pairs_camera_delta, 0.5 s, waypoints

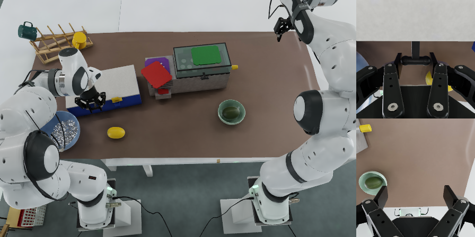R 464 -327 1068, 3 54 84, 100 -2 -2, 87. L -391 -44 1214, 4 59 80, 97 -21 11, 43. Camera 1163, 0 -44 -90

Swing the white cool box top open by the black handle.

R: grip=+1 | L: position x=-1 y=-32 z=-50 rotation rx=+5.1 ry=-1.0 rz=+0.5 grip=-40
